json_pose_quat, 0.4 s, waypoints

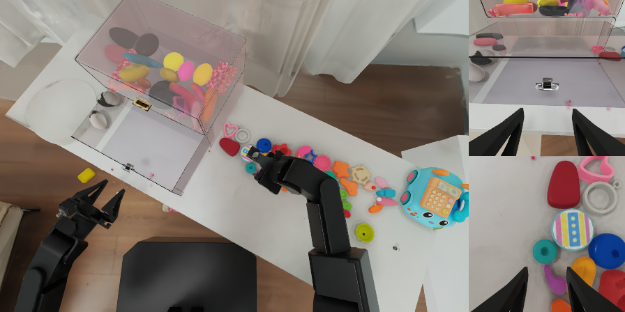R 460 -267 43, 25 43 -87, 87 -49 1, 42. L 391 138 85, 86 -41 -31, -44 -90 0, 53. Camera 339 -188 686, 24 0 -97, 2 -100 1
{"right": {"position": [0.460, -0.267, 0.043], "rotation": [0.126, -0.835, -0.487, -0.223], "gripper": 0.042}, "left": {"position": [0.391, 0.138, 0.085], "rotation": [0.131, 0.788, -0.180, 0.574], "gripper": 0.053}}

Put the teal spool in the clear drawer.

{"right": {"position": [0.463, -0.259, 0.032], "rotation": [0.129, -0.835, -0.485, -0.225]}, "left": {"gripper": 0.055}}
